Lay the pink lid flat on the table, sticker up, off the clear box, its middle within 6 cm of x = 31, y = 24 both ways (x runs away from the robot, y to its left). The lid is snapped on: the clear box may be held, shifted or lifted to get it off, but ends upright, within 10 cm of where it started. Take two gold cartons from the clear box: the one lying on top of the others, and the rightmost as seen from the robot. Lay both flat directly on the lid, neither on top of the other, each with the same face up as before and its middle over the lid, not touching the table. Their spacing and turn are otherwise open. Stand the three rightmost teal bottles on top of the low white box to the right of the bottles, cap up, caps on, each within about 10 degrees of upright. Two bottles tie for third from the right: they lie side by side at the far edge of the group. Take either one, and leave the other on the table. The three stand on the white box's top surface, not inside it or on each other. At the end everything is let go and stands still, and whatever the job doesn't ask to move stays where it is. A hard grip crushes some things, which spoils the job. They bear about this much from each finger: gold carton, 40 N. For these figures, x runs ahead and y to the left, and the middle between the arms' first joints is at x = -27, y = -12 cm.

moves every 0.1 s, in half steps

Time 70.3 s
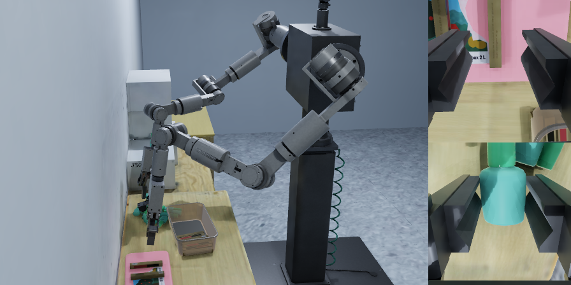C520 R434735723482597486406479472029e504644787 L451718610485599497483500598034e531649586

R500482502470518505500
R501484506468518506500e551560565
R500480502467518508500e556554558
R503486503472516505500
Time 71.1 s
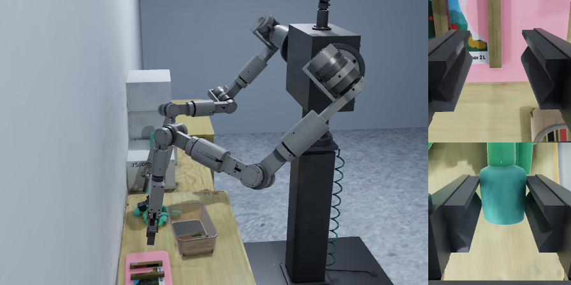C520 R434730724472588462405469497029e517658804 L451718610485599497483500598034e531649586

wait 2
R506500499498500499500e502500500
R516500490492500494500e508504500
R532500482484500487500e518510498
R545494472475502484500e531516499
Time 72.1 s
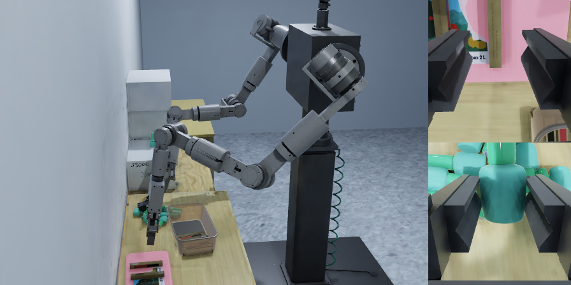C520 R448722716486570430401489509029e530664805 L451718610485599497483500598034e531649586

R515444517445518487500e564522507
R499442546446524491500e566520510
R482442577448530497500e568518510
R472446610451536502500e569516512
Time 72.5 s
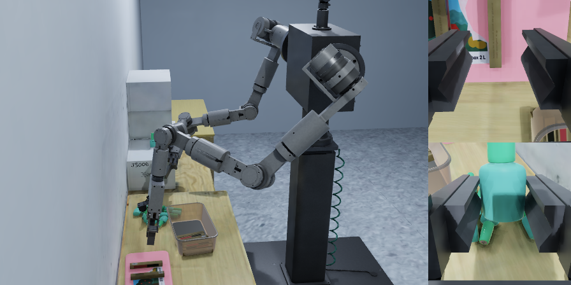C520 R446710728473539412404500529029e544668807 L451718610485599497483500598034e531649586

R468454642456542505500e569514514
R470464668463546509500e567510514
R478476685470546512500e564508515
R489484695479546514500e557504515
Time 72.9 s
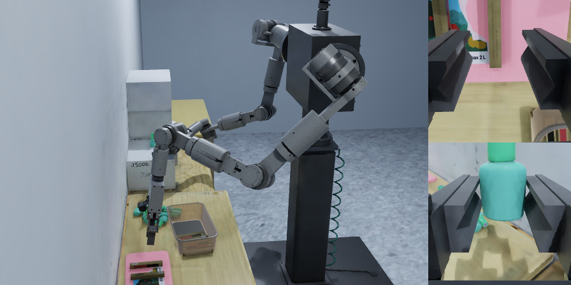C520 R440702764443513419419503558029e557670810 L451718610485599497483500598034e531649586

R501488692485546514500e555504513
R513494674491540513500e550502512
R520498646494534510500e540500511
R519498611498526507500e531500507
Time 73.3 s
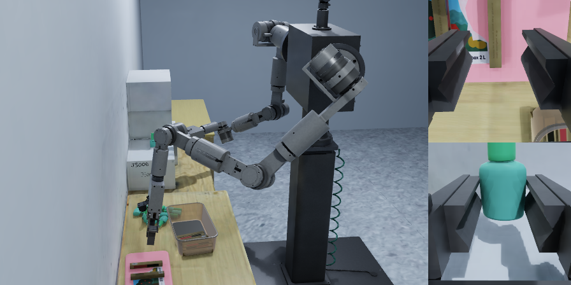C520 R442701798422503438438501578029e566670812 L451718610485599497483500598034e531649586

R514500565499514504500e517500504
R506498523e504500501
R501498504
hold
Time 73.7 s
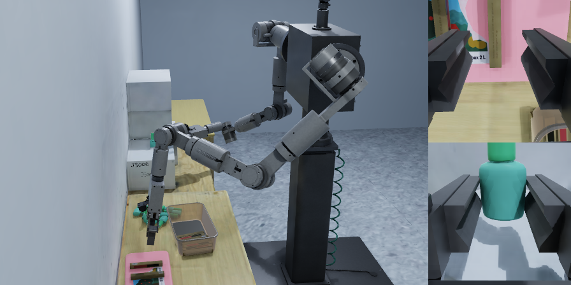C520 R443701803419502441441500581029e568670812 L451718610485599497483500598034e531649586

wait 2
R500508500
R500516500
R500522502
R500524502
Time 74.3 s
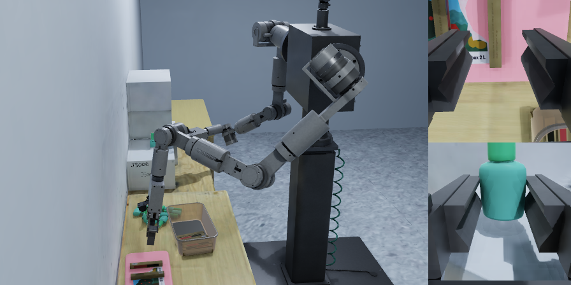C520 R444704803420502440440500580029e567670813 L451718610485599497483500598034e531649586

R500520500
R500518500
R498514500
R498510500
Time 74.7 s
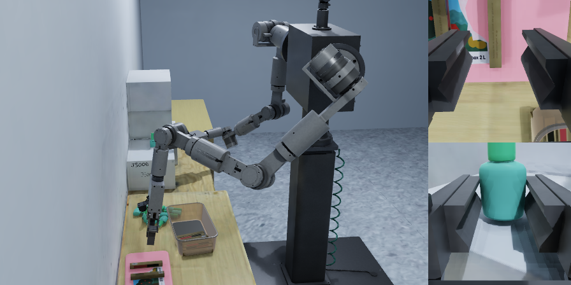C520 R444708803420502440440500580029e565670814 L451718610485599497483500598034e531649586

R500506500
R500504502e506500509
R500502502500500500518e508500508
R500502500502500500518
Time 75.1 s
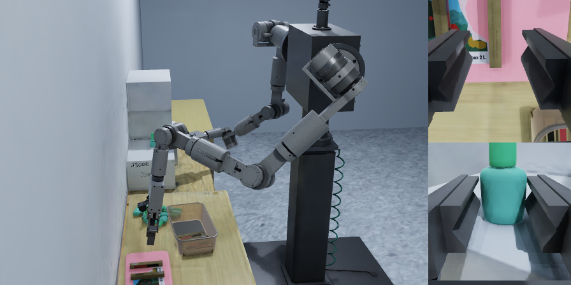C520 R444708803420501441441500580037e566670815 L451718610485599497483500598034e531649586

R500500500500500500514
hold
R503498503
R507494504
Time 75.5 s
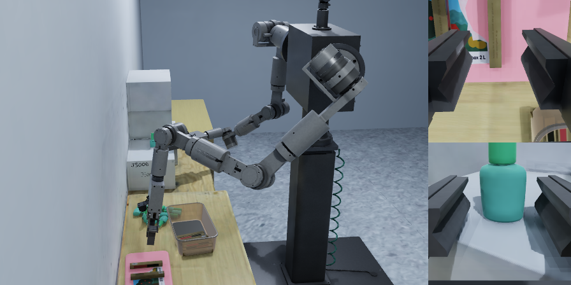C520 R444708804419502441441500581045e566670815 L451718610485599497483500598034e531649586

R513494509
R517494512
R517490512503498497500
R517488510507496496500
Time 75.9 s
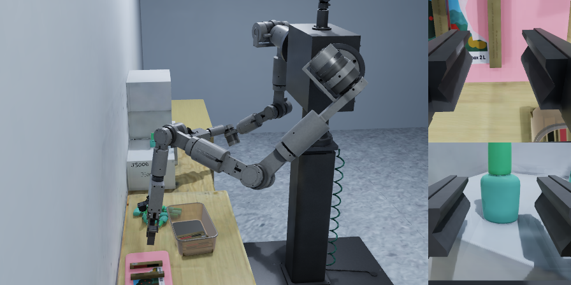C520 R447706806420503440440500580045e569670817 L451718610485599497483500598034e531649586

R513486503516494496513
R509482496521490493513
R507478494525488492510e529496532
R505476495527488491500e524496539
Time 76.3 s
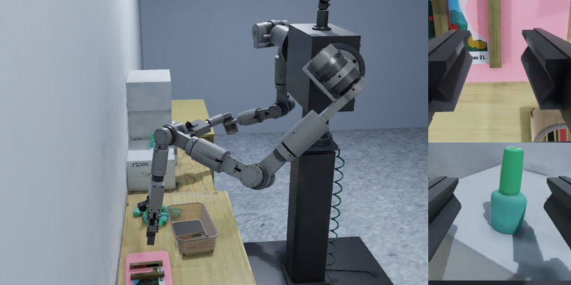C520 R449701805425516436434491575057e574670821 L451718610485599497483500598034e531649586

R505478495529486491500
R505478495529486491500
R505476497527488493500
R505476495527488493500
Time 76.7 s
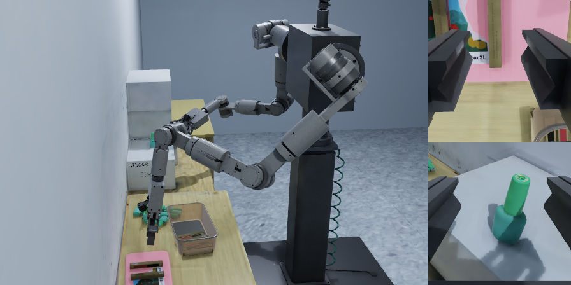C520 R449696804433534434427482566057e575669829 L451718610485599497483500598034e531649586

R505476495527486491500
R503476495527486491500
R503476497529486491500
R505476495529486491500
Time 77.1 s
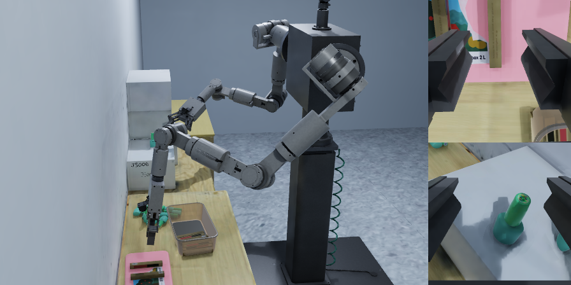C520 R451691803442551436419476554057e570667839 L451718610485599497483500598034e531649586

R503476495527488493500
R503476497527488493500
R503476497527486491500
R501474498527486491500
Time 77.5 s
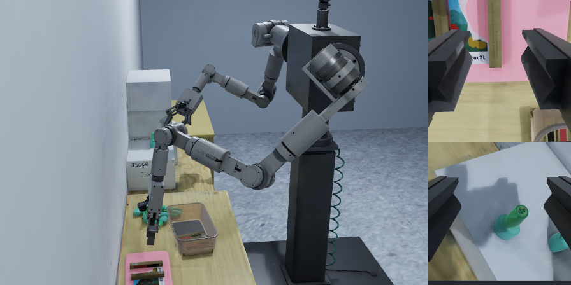C520 R452686801452566443413473541057e559664848 L451718610485599497483500598034e531649586

R499476496523488494500
R500480498519490495500
R502490500510496498500
R498496500
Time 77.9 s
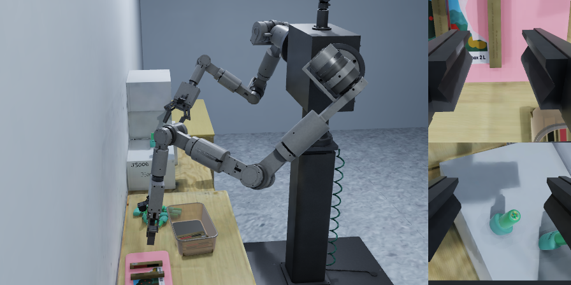C520 R451682801457573448410471533057e550661853 L451718610485599497483500598034e531649586

hold
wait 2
R497504497e497500497
R487516483497502497500e488504484
R474532461494502491500e476510469
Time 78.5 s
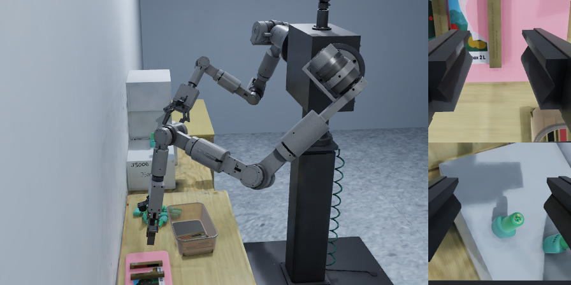C520 R450685798458574447410473534057e548662850 L451718610485599497483500598034e531649586

R464546437491504488500e464512453
R456558416490504486500e456514439
R455570394492502484500e448512424
R457576371493498481500e439506414
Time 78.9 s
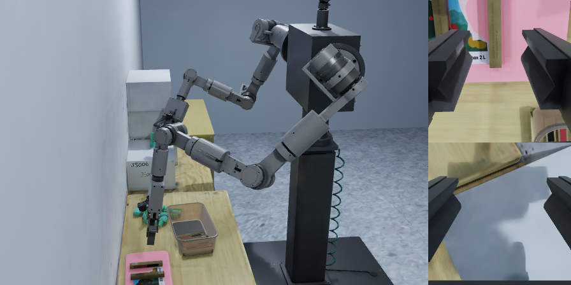C520 R441699779466575443408486537057e539664837 L451718610485599497483500598034e531649586

R463580351497496480500e433500405
R472582338502492483500e432492400
R482580331509488485500e432484393
R493574333516486488500e432474391
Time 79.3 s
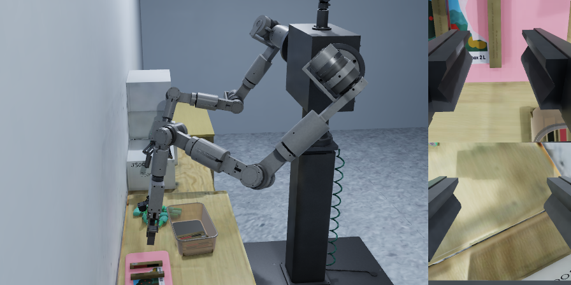C520 R437717746479581445405497532057e525662816 L451718610485599497483500598034e531649586

R499564341521482493500e433464391
R504558359524480498500e440456393
R505548379527480501500e448452400
R500538403529480507500e454448408
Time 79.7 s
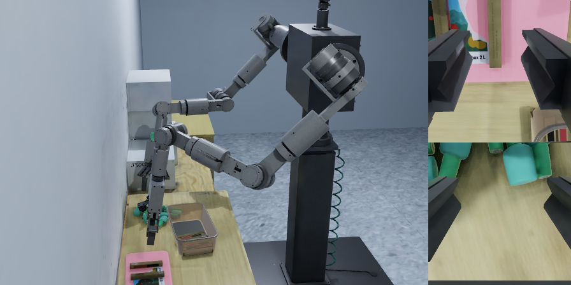C520 R437730719487590459402494517057e513653795 L451718610485599497483500598034e531649586

R494526425530480511500e463448417
R487518448528484514500e469448425
R481508464524486515500e476454438
R480502478522488513500e482460451
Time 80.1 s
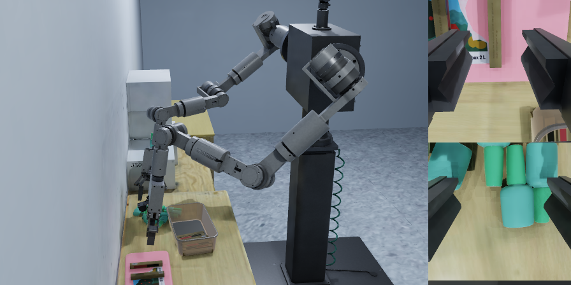C520 R435734709482595475402483504057e507644781 L451718610485599497483500598034e531649586

R484498487517492510500e487468464
R490496494510494506500e493482479
R495498497e498494492
hold
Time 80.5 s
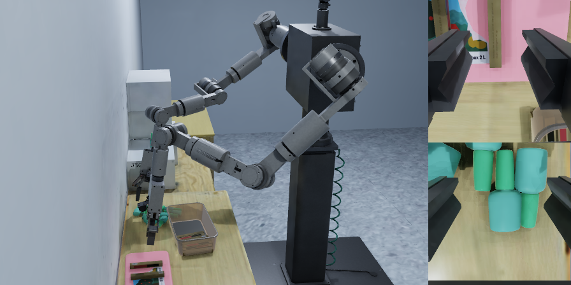C520 R433734708480596481402479500057e505640776 L451718610485599497483500598034e531649586

hold
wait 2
R499504504500500500495
R499508511500500500495
R497508513501500498495
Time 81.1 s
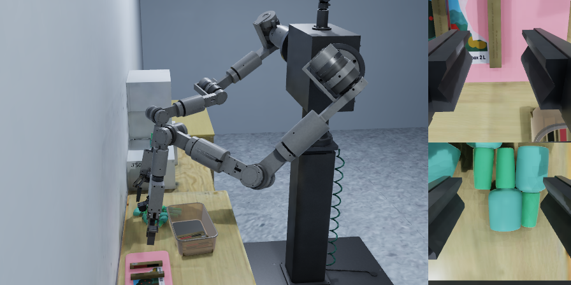C520 R433735709480596481402479499052e505640776 L451718610485599497483500598034e531649586

R498510515501500498492
R498510515500500500492
R498510515502498500492
R497512513501498498494
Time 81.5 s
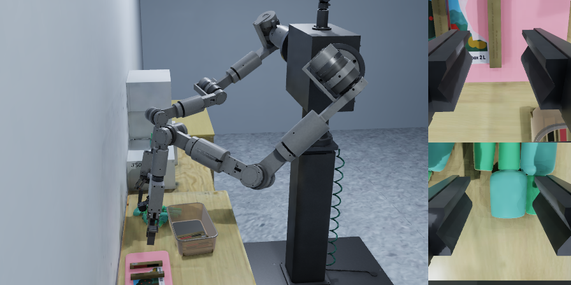C520 R433737712481597482402480498042e505640777 L451718610485599497483500598034e531649586

R496512509500500498495
R497514503
R498516499
R497512497
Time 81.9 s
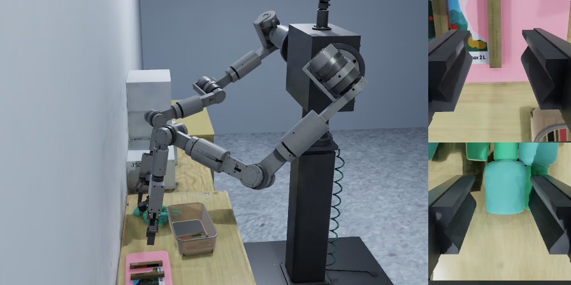C520 R432740714481597482402481498037e504639777 L451718610485599497483500598034e531649586

R497510497
R500508498
R500506498
R503504497500502500500
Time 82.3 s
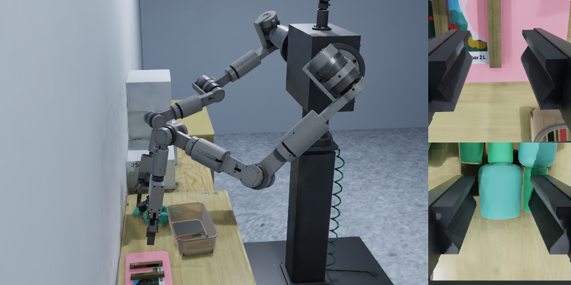C520 R431741713481596482402480499037e503638776 L451718610485599497483500598034e531649586

R508502498500504498500
R514502499501508496500
R516502498501510496500
R518502498499510496500
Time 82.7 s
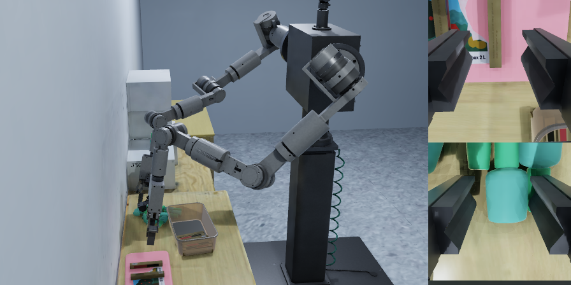C520 R433741712481597483402482504037e504638775 L451718610485599497483500598034e531649586

R518500498499512496500
R514498499501508496500
R508494500501504498500
R500496500500504500506e507500494
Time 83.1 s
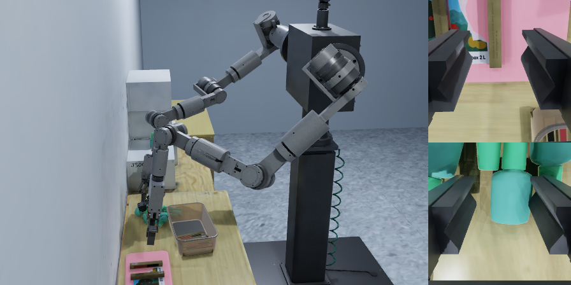C520 R435741712483597484402485510038e505639775 L451718610485599497483500598034e531649586

R496502499500502500506
R498506499500500500505
R496506499
R498508500
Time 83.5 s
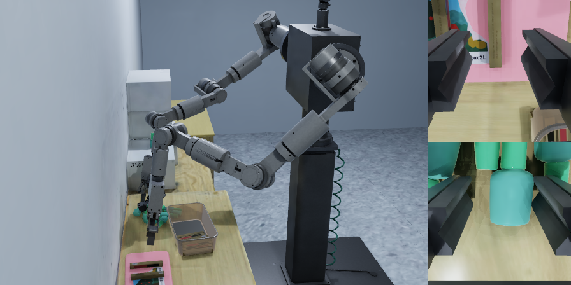C520 R435742712483597484402485511042e505638774 L451718610485599497483500598034e531649586

R500506500
R500504500500500500495
R500502500500500500495
R500500500500500500495
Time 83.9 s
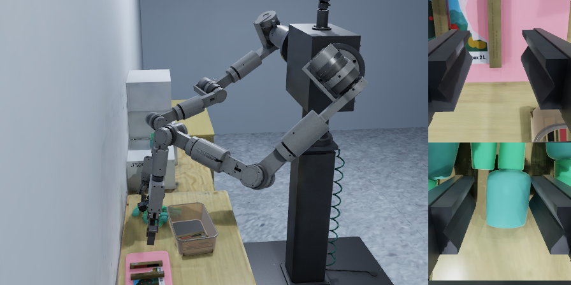C520 R435743712483597484402485511037e505638774 L451718610485599497483500598034e531649586

R500500500500500500492
R500500500500500500492
R500500500500500500492
R500490498500500500492
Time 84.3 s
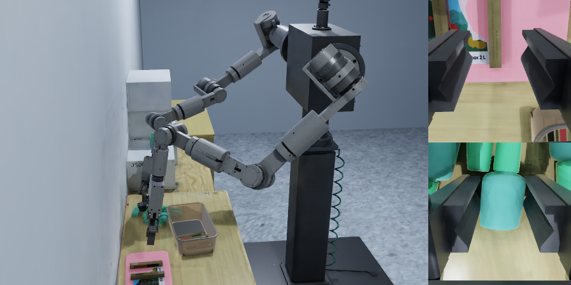C520 R435742712483597484402485511030e505638774 L451718610485599497483500598034e531649586

R500482500500500500495
R500476500498500500495
R500472500498500500506
R501474504491506506500
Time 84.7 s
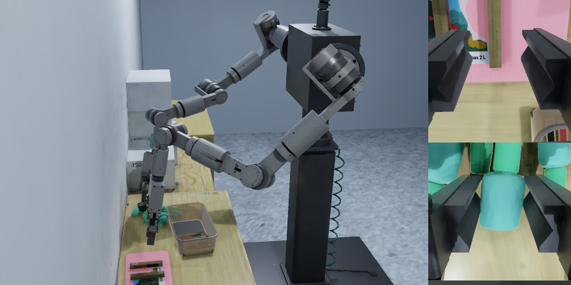C520 R435736711481597482402483511029e507641777 L451718610485599497483500598034e531649586

R499474504483512513500
R505480511479514514500
R502476510475516517500
R502478510475516517500
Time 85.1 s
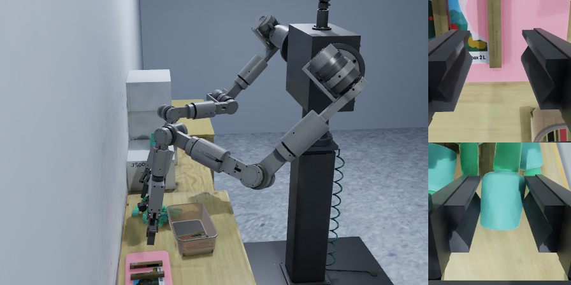C520 R435730712468590469406475524029e519655788 L451718610485599497483500598034e531649586

R504478509475516517500
R502476508473518517500
R502478510474518519500
R502476510474516519500
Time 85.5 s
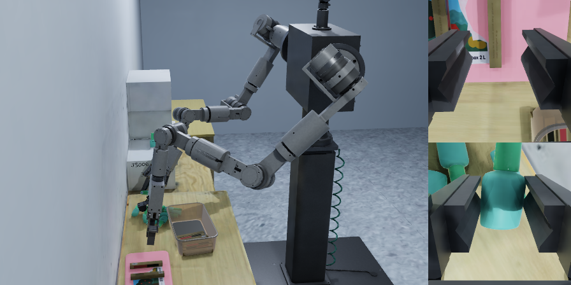C520 R435725713452577458414469541029e535665797 L451718610485599497483500598034e531649586

R504476509475516517500
R502476508475516517500
R501476506474516519500
R504476507473516517500
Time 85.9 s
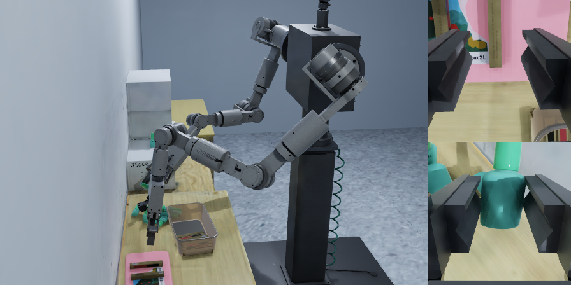C520 R434719715437561451425468557029e549670803 L451718610485599497483500598034e531649586

R504474507473516517500
R502474508474518519500
R502474508474518519500
R502474508473516517500
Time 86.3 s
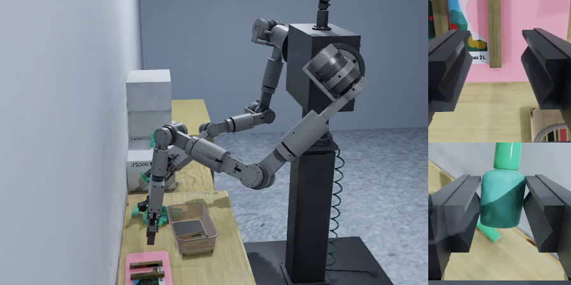C520 R434712717423541450437471573029e561671806 L451718610485599497483500598034e531649586

R502474508475516517500
R502474508475516517500
R501474506473516517500
R501476506477516516500
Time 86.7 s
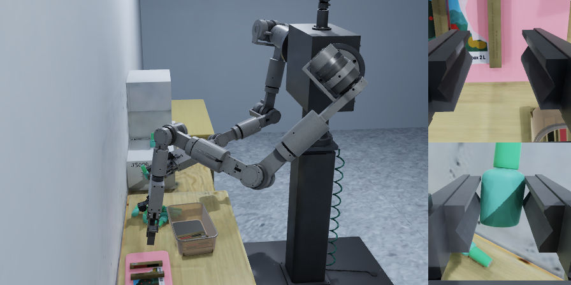C520 R433706718414521454450479584029e567671806 L451718610485599497483500598034e531649586

R503478505479514516500
R500488502488506509500
hold
hold
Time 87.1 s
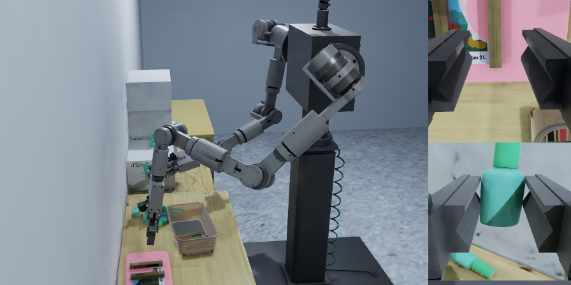C520 R434705718411514456455482587029e568671804 L451718610485599497483500598034e531649586

hold
hold
R502498508e503500505
R503492530495502503500e503502528
R508488558488504509500e500504558
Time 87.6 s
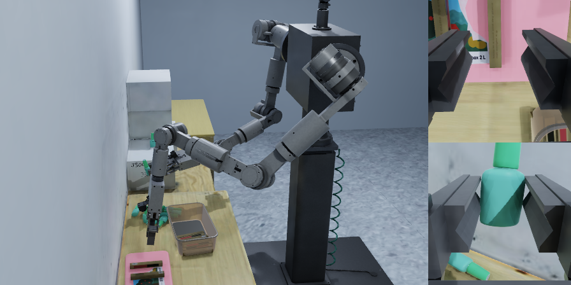C520 R435703723410510457456485589029e569671809 L451718610485599497483500598034e531649586

R514488589484506512500e501504584
R522490614484508512500e501498603
R528492637483508513500e503492617
R533496655483510513500e502482621
